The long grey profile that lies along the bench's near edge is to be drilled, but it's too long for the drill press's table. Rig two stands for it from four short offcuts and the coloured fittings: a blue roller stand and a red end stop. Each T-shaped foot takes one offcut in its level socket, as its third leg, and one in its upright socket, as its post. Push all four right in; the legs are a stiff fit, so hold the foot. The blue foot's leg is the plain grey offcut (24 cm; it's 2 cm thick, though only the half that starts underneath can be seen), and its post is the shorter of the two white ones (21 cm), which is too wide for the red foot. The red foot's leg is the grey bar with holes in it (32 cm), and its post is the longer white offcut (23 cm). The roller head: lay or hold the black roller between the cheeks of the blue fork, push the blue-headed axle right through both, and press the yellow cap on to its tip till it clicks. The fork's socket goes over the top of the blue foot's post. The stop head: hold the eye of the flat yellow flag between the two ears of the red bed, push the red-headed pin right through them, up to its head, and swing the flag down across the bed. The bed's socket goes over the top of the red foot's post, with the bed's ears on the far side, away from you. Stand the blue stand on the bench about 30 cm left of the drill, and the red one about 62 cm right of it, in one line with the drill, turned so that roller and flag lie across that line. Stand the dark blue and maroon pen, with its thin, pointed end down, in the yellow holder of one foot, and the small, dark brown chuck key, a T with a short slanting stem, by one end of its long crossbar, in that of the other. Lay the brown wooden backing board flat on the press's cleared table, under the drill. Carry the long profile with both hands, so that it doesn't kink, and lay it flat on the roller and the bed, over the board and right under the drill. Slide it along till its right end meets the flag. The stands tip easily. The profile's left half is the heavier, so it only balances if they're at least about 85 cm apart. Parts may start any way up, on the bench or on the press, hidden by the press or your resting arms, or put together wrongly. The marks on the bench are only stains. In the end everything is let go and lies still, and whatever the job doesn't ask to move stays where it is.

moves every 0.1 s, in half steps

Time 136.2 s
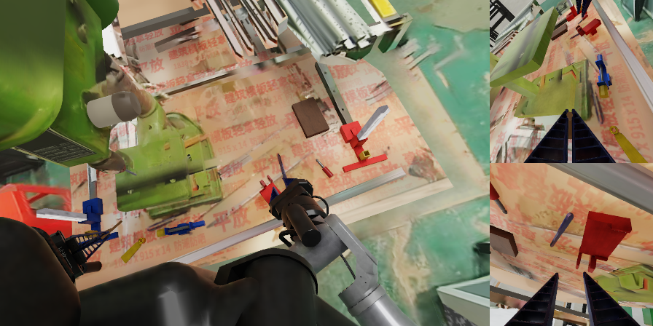C572 R502689289482582554425524438036e550610195 L388668253574543552528551418007e328588171

R507508510494510504500 L454508495495496502494
R506510507492510503500 L453508497490498502494
R510516507489518504500 L440512497482498501494
R509516509489520506500 L426516500481498503494
R509518509486522507500 L428518500475500502494
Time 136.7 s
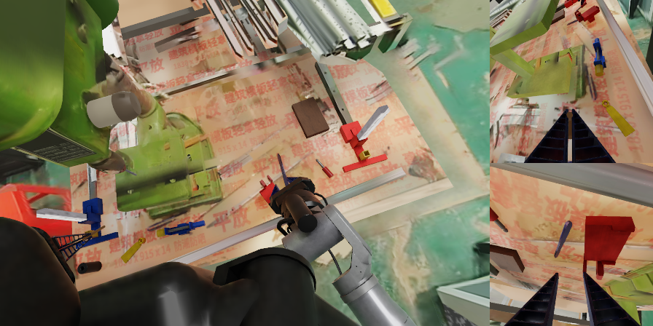C572 R504693291486586548416515448036e548616198 L374671251572551547530538412007e326584174

R512520512484524506500 L429520503469500501494
R507514510489518504500 L450512508479500502494
R507514510489516504500e484530512 L459512508480502500494
R509518509487518505500 L462514503477502498494
R510514511489518504500 L458512512480502500494
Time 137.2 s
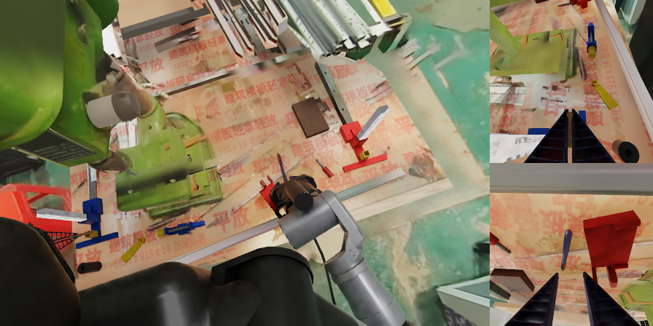C572 R506697293490591540407506463036e545623202 L361676252573560533529516406007e325586182

R506508505495510502500 L477506507489502500494
R503506503497508503500 L481504507491500500494
R503508503494510504500 L479506502489500500494
R505508504494510504500 L480506504490502498494
R505506504495508502500 L483506503492502499494
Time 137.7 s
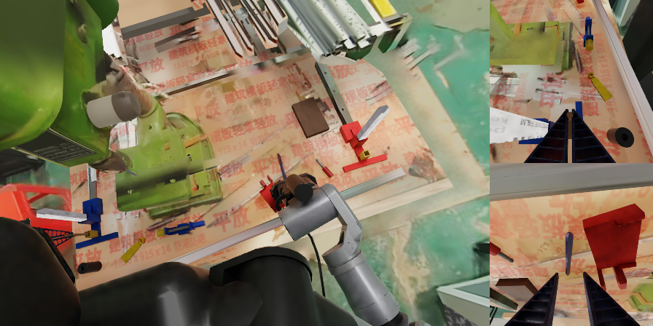C572 R507699294490592537405502470036e544626205 L357677252574562526528507404007e324590186

R504506502496506500500 L487502505493500501494
R501506503497506501500 L488502503494500499494
R502506501497506501500 L490502502496500500494
R504504502497504501500 L490504502496500500494
R504504502497504501500 L490502502494502499494
